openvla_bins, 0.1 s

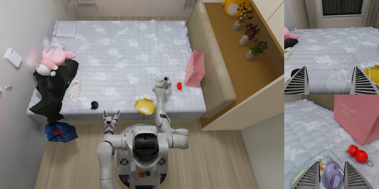R 288 -135 1642, 45 -22 87, 79 55 -27, 64. L -274 152 1339, -7 -63 77, 100 -1 8, 119. Camera 1501, 2 -46 -89

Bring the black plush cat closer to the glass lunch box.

128 129 129 128 128 128 136 128 128 128 128 128 128 253
